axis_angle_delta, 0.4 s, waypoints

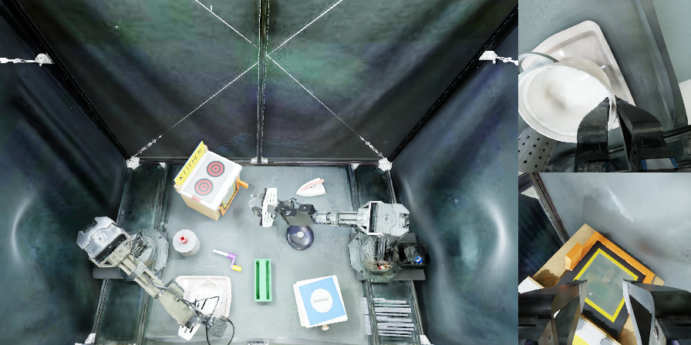R 196 29 124, 50 59 -63, -83 13 -54, 35. L -206 210 81, 3 -3 -100, -91 41 -4, 2. Camera -219 12 1231, 44 -1 -90, 1 -100 1

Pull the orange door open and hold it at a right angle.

right position: 4.1 0.4 2.1; rotation: 0.05 0.81 -0.58 23.7; gripper: 4.0
left position: 0.2 0.1 -0.1; rotation: 0.31 -0.49 0.82 0.3; gripper: 0.0
